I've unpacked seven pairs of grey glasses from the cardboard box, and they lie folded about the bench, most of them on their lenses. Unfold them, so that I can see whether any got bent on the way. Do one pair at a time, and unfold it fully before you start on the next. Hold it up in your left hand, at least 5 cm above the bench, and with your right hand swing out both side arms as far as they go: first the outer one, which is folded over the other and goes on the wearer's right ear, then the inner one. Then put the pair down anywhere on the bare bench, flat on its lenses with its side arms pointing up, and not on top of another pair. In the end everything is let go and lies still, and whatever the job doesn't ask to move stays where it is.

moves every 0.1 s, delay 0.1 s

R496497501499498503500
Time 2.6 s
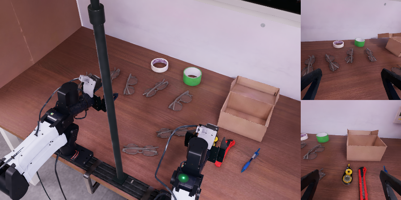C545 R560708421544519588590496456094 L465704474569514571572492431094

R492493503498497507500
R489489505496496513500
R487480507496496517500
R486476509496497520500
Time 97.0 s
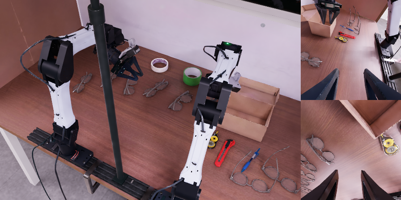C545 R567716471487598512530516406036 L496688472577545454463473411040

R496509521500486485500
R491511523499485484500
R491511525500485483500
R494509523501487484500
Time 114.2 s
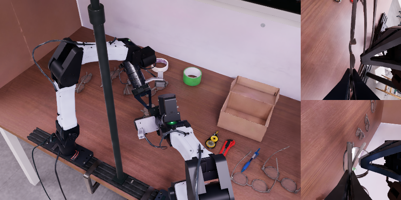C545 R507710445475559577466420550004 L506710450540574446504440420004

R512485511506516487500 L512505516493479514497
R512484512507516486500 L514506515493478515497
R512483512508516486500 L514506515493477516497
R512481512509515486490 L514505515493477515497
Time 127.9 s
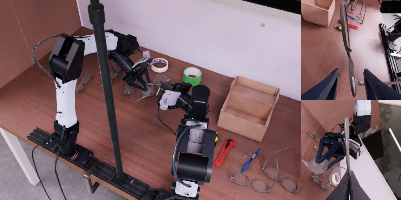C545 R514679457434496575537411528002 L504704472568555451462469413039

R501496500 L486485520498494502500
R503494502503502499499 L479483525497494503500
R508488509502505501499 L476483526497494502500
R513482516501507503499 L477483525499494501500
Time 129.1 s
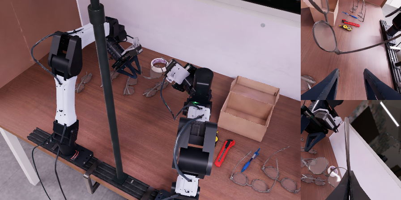C545 R528667475458496591566430527002 L494695481568558454461476411039

R546489525494523516499 L491494511496492502500
R546490524494523516499 L492494510496492502500
R546492522494523516499 L492493510496492502500
R546493521495523516499 L492493509496492502500
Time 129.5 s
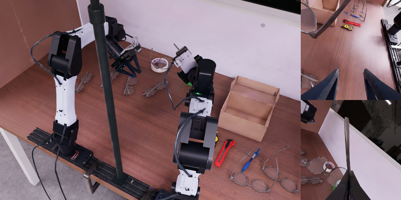C545 R538664482476499597581445520002 L493694482568558455461477411039

R545495520495523516499 L492493509496492502500
R545498519495523516499 L492493509496492502500
R542500518495523516499 L492492509496492502500
R539503517495522516499 L492492509496492502500
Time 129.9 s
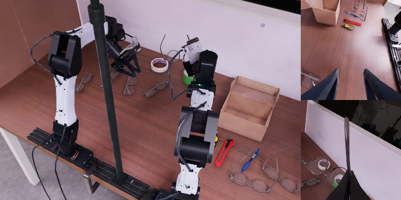C545 R548664489494506600592462507002 L493694483568559456461479411039

R536506516495522516499 L492492508495492502500
R532508516495521515499 L492493508495492502500
R532512515495521515499 L493493508495492502500
R529514514495521515499 L493494508495492502500
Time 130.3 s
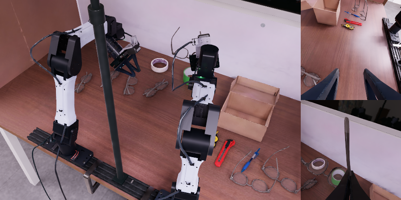C545 R558668494512515598597480491002 L492694484568559457461480410039

R526518513494521514499 L493493508495493502500
R524519513494522514499 L493494508495493503500
R523521512495522513499 L493494509495492502500
R523523511495522512499 L493496509494492503500
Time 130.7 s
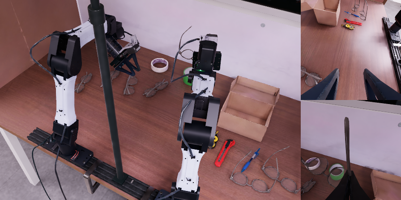C545 R565676498527528592596495473002 L492693484568559457460481410039

R522526509495523512499 L493496508494492503500
R520527509495523511499 L493496508494492502500
R517528507495524510499 L493496509494492502500
R516528506495524509499 L493495509494492502500
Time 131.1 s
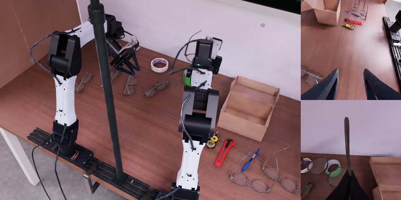C545 R569687501541541581588505454002 L492693484568560457460481410039

R515529504496525508499 L493495509494492502500
R514528503496526507499 L493495509494492502500
R513528501497527505499 L493494510494492502500
R511527500498527503499 L493494511494492501500
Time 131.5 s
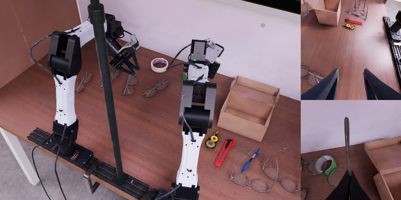C545 R572697501551552568577508436002 L492693485568560457460482410039

R510526498499528502499 L494493512494492501500
R509525497499529500499 L494493512494492500500
R508523496501529498499 L495492512494492500500
R507522496503529495499 L495491512493492499500
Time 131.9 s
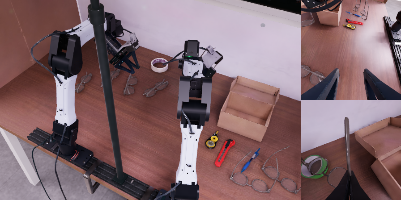C545 R573709500565560547554507416002 L491692487568560458459483410039

R507522494504529492499 L495492512492491499500
R506523493505529490499 L494494511492491500500
R507524493505523489499 L495495510491491500500
R508521494506517490499 L495494509492492500500
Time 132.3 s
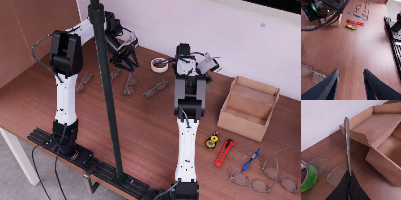C545 R572718498577557529531506405002 L491692488569559458460483410039

R509517494503512491499 L495494508492492500500
R508514495501508491499 L495494508492491500500
R507514496499506492499 L495493507493491500500
R505510496498504493499 L495493507492491500500
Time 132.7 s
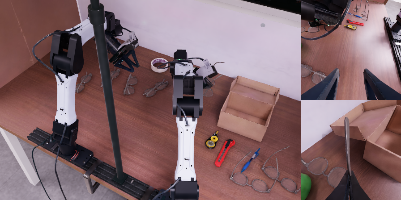C545 R574723497581553523522509403002 L491692488569558458459483410039

R504509496498502494499 L495494507492491501500
R503509496497501494499 L495494507492491501500
R503512495496501494499 L495494507493492501500
R503517492494501494499 L495494507493492501500
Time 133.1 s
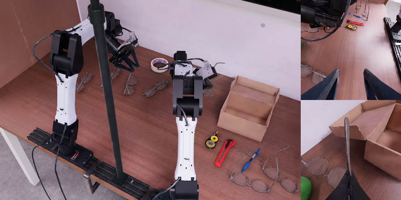C545 R574723498582552524520512403002 L491692488569558458459483410039

R502518492493500495499 L495494507492491501500
R502517491493500495499 L495494507492491501500
R503514492493500495499 L495494507492491501500
R503512493493500495499 L495494507492491501500
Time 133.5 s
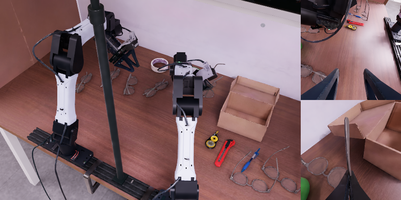C545 R574725497582552523520512403002 L491692488569558458459483410039

R503511493494500495499 L495494507492491501500
R503511493494500495499 L495494507492491501500
R503511493493500495499 L497495505493493501500
R503510493493500495499 L499496502494495501500
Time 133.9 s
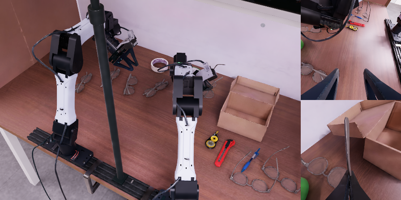C545 R574725497582552523520512403002 L490691490571557459463481409039

R503510494494500495499 L500498501496497501500
R503510494494500495499 L500499501496497501500
R503510494493500495499 L500500501497497501500
R503510494494500495499 L500500500497498501500
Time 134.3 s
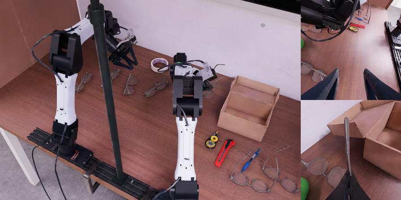C545 R574725497582552523520512403002 L490690490572556459464480409039

R503510494494500495499 L499500500497498501500
R503510493493500495499 L499500501497498501500
R503510494493500495499 L499500501497498501500
R503510494494500495499 L499501501498498501500
R503510494494500495499 L499500501498498501500
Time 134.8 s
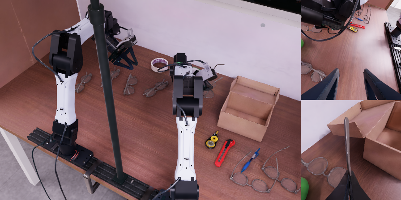C545 R574725497582552523520512403002 L490690490572556459464479409039

R503510494493500495499 L499500500498498501500
R502512495493500495499 L500500500499499501500
R501514496493499495499 L500500500500500500500
R501516496492499494499
R501518497491498493499
R500519497491498492499
R500519496490498492499
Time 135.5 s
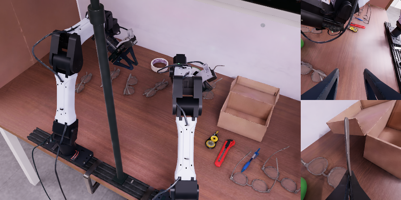C545 R574728498583551523521511403002 L490690490572556459464479409040

R500517494489498492499
R501515494490499493499
R502507497494499495499
R502500499498499497499
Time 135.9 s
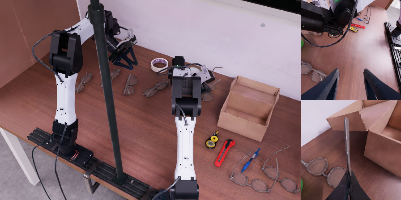C545 R574730498583550522522507403002 L490690490572556459464479409040

R502498500498499497540
R502499499498499497540
R502499498497499497527
R502499498497499497500
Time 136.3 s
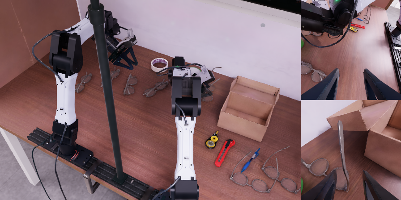C545 R574730498583550523522508403042 L490690490572556459464479409040

R502499498497499497500
R502499498497499497500
R499497497496500495500
R496496495495500494500 L499500501
